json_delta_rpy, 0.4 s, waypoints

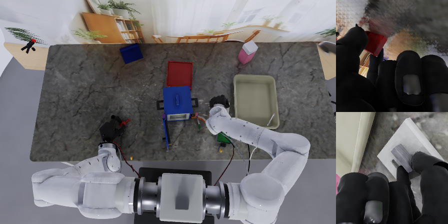R 465 -218 26, -2 -17 -98, -99 15 0, 15, tips -5 -132 208, 1 -147 195, -25 -123 111, 3 -113 108, 6 -116 93. L 362 295 21, 59 -73 -34, 78 62 0, 16, tips 21 141 194, 29 162 184, -4 137 98, 19 125 96, 23 129 78. Camera -14 32 1277, 34 2 -94, 4 -100 0

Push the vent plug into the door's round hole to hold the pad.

{"right": {"position": {"x": -3.4, "y": -0.1, "z": -3.2}, "rotation": {"roll": -0.1, "pitch": 0.0, "yaw": 0.1}, "grip": 0.14, "thumb": {"thumb_x": -0.1, "thumb_y": 0.1, "thumb_z": 0.1}}, "left": {"position": {"x": 2.2, "y": 0.1, "z": -2.9}, "rotation": {"roll": 0.0, "pitch": -0.1, "yaw": 0.0}, "grip": 0.16, "middle": {"middle_x": -0.2, "middle_y": 0.1, "middle_z": -0.1}, "little": {"little_x": 0.0, "little_y": 0.0, "little_z": 0.1}}}
